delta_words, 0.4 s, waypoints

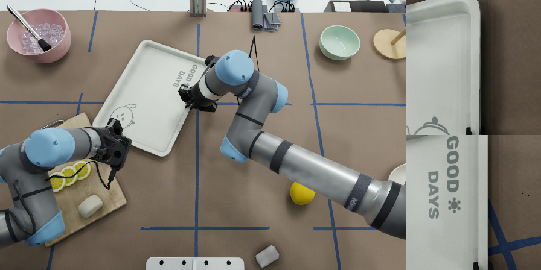R -37 773 386, -38 91 14, 85 40 -35, 12. L -251 773 269, 17 91 37, -35 41 -84, 11. Camera 794, 1 94 34, 100 -1 0

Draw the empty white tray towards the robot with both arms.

R right 15 up 1 near 6 tipnear 1 ccw 3 close 12 L right 22 up 2 near 17 tipnear 1 ccw 3 close 11
